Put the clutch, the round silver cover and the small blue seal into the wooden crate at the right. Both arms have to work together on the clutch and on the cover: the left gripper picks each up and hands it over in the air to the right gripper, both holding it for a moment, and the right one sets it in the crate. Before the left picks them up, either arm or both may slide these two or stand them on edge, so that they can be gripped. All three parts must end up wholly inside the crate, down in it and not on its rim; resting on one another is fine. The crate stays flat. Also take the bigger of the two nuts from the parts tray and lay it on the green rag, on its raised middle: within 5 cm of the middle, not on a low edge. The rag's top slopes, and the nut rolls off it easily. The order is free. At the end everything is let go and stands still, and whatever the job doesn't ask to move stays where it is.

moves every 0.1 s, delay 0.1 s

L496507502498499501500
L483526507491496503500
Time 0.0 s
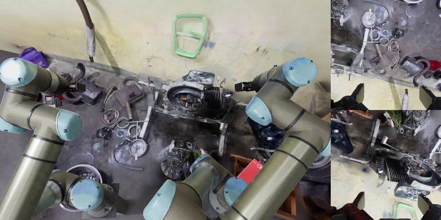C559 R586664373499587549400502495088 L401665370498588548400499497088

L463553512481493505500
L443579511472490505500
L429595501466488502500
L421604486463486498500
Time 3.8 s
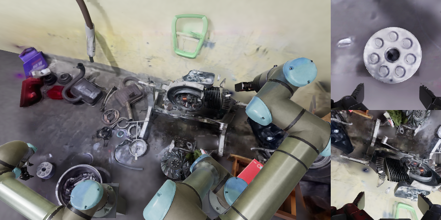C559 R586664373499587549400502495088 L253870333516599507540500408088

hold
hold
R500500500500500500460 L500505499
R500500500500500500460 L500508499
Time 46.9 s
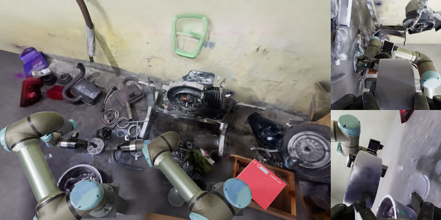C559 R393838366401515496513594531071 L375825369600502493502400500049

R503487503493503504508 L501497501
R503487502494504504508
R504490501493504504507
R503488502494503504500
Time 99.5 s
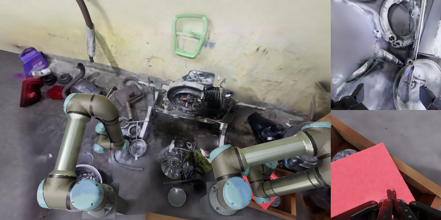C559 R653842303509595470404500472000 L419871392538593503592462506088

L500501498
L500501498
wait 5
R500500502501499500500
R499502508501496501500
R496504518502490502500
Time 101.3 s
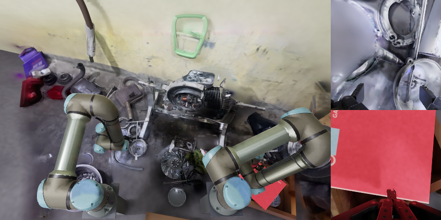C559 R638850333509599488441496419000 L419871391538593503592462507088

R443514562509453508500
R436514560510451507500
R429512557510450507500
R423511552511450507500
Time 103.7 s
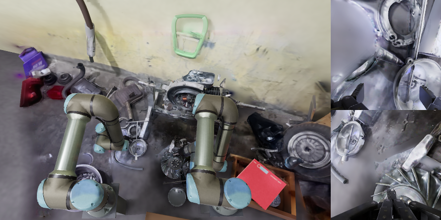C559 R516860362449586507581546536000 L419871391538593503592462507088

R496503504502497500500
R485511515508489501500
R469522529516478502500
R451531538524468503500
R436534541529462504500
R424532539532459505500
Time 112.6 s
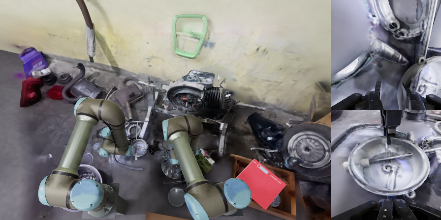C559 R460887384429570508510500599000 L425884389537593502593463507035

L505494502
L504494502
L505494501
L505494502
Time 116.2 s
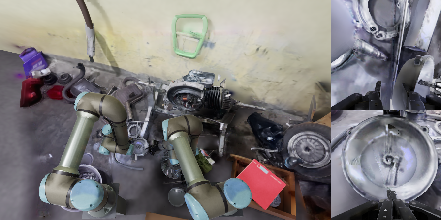C559 R461887384429570508511500599000 L430871388537593503593463507035

L496497500
L496496500
L497496501
L499498501
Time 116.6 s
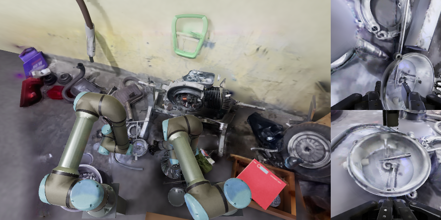C559 R460887384429570508511500599000 L429870388537593502593463507036

hold
L500499502
L500499502
hold
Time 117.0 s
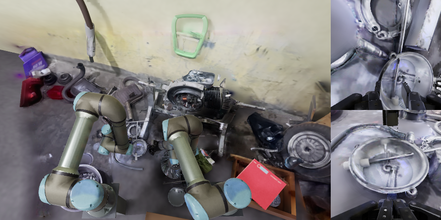C559 R460887384429570508511500599000 L429870388537593502593463507036

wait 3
L496502501
L493504502
L488506503
L486508502
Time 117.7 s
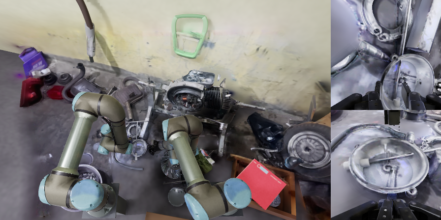C559 R460887384429570508511500599000 L428870389537593503593463507036

L488506501
L489507501
L489508501
L490508501
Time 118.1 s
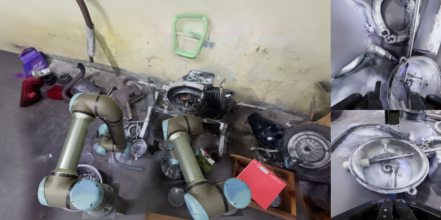C559 R460887384429570508511500599000 L423872390537593503593463507036

L495509500500500499500
L498511499
L499511499
L499510499
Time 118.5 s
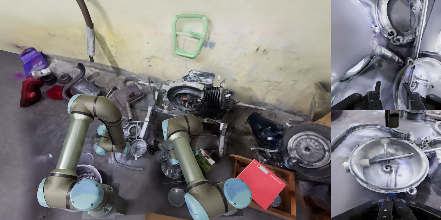C559 R460887384429570508511500599000 L421875390538593503592462507036

L500510499
L501511499
L501508499
L501507499
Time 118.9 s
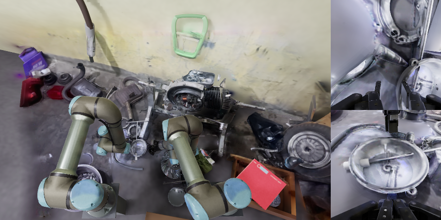C559 R460887384429570508511500599000 L421878390538593503592462507036

L501507499
L501509499
L501508499
L501507499
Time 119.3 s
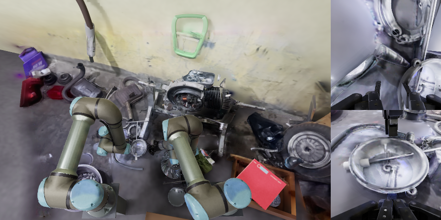C559 R460887384429570508511500599000 L421881390538593503592462507036

L501505499
L501504499
L502504499
L502505498
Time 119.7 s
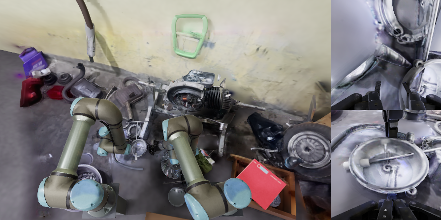C559 R460887384429570508511500599000 L422882390538593503592462507036

L502505499
L501504499
L501503499
L501503498
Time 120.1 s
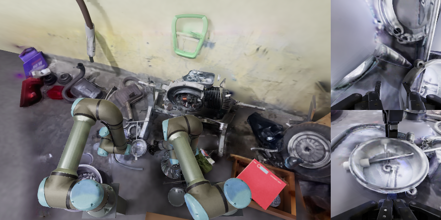C559 R460887384429570508511500599000 L422883390538593503592462507036

L502503498
L502504499
L502504499
L502503499
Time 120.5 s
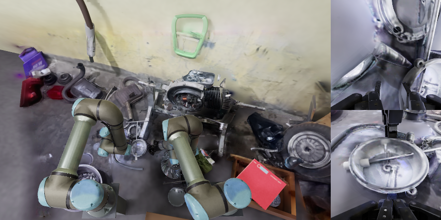C559 R460887384429570508511500599000 L423884390538593503592462507036

L503502498
L503501499
L502502498
L501501498
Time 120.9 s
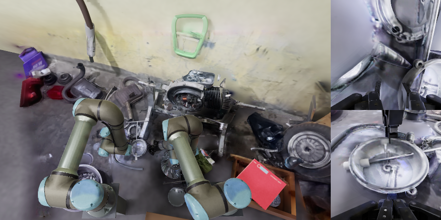C559 R460887384429570508511500599000 L424884390538593503592462507036

L502501498
L502501499
L502501499
hold
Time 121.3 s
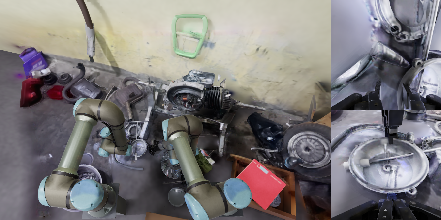C559 R460887384429570508511500599000 L424884390538593503592462507036

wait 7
L500501500
L501502499
L501502499
L501501499
hold
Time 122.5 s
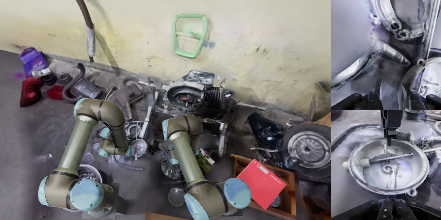C559 R460887384429570508511500599000 L425885389538593503592462507036

hold
hold
hold
L501500500
L502500500
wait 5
L502499500
L502498500
L502497500
L503497500
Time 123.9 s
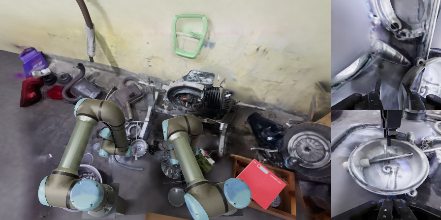C559 R460887384429570508511500599000 L425885389537593503592463508036

L503496501
L503496501
L503495502
L503495502
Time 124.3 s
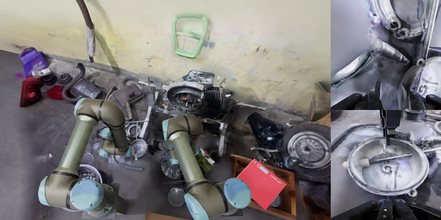C559 R460887384429570508511500599000 L425884389537593503593463508036

L503494502
L503494501
L503494502
L503495502
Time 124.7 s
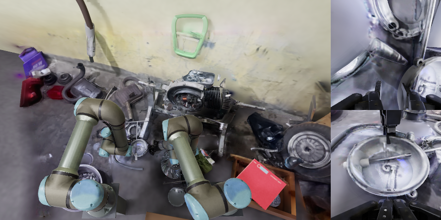C559 R460887384429570508511500599000 L425883389537593503593463508036

L503495502
L503494501
L503494501
L503494502
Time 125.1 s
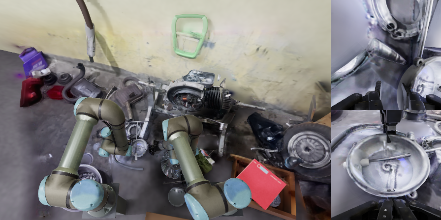C559 R460887384429570508511500599000 L425882389537593503593463508036

L503494502
L503494502
L503494501
L503494502
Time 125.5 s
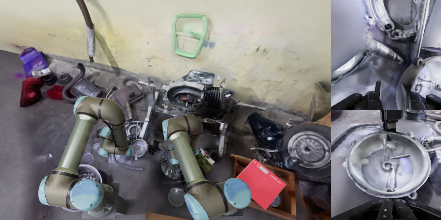C559 R460887384429570508511500599000 L426880389537593503592463508036

L504494502
L503496502
L502497501
L502498501
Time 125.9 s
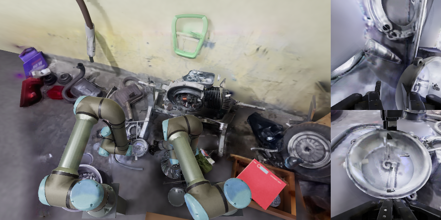C559 R460887384429570508511500599000 L426879389537593503592463508036

L502498501
L502498502
L502498502
L502498502
L502499501
L502497501
L503496501
L503494501
L504494502
L504494502
L504494501
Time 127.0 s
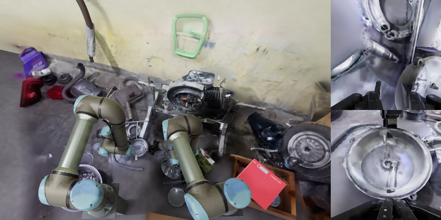C559 R460887384429570508511500599000 L427878389537593503592463508036

L504494501
L504494501
L504494501
L504494501
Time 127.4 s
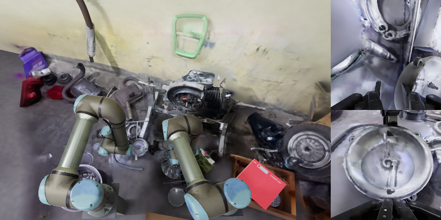C559 R460887384429570508511500599000 L427876389537593503592463508036

L504494501
L504494501
L505494501
L505494501
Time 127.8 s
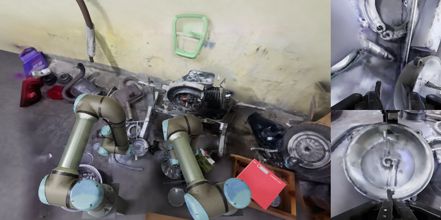C559 R460887384429570508511500599000 L428875388537593503592463508036

L505494501
L505494501
L505494501
L506494501
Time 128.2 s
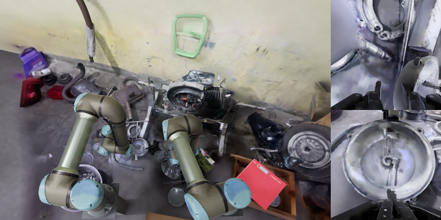C559 R460887384429570508511500599000 L429873388537593503593463508036

L506494500
L506494500
L506494500
L506494500
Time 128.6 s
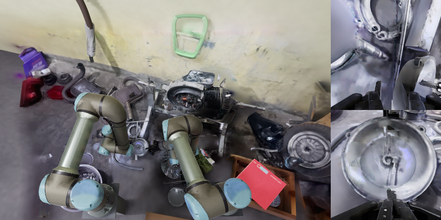C559 R460887384429570508511500599000 L430871388537593503593463508036

L505496500
L504498500
L503499501
L503499501
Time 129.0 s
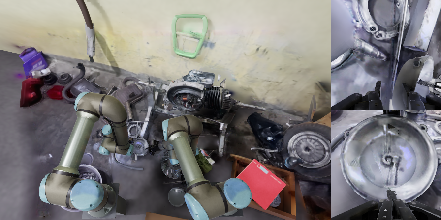C559 R460887384429570508511500599000 L430870388537593503593463508036

L503499500
L503499500
L503499500
L503499500
L503499501501501496500
L503500501501501491500
L503501500502501488500
L503502499501500488500
L503502499502500489500
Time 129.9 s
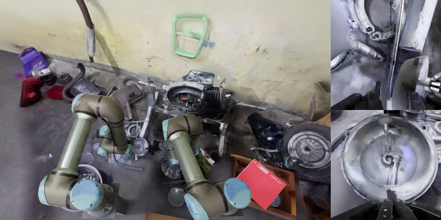C559 R460887384429570508511500599000 L431870389546589505588454506036

L503502500501501488500
L503502500502501488500
L503502499501501488500
L503502499501501488500
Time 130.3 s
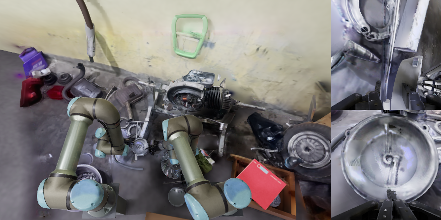C559 R460887384429570508511500599000 L432871389558581507581442504036

L503502499501501488500
L503502499501501488500
L503502498501501489500
L503502499501501489500
